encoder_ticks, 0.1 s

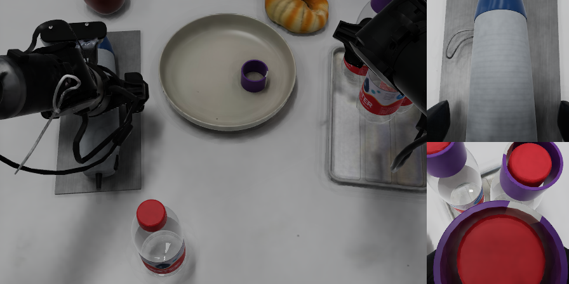R joints 28 106 -81 -37 50 68, 441 -197 160, 53 -24 -81, -38 -92 2, 56. L joints -26 111 -62 40 28 -71, 401 192 37, 43 11 -89, 24 -97 -1, 86. Camera 30 -34 688, 45 7 -89, 16 -99 0
2367,3254,1129,1627,2619,2826,56,1747,3313,1343,2500,2367,1245,86

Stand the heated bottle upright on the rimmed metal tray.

2371,3252,1152,1590,2557,2865,35,1747,3301,1346,2494,2375,1265,88
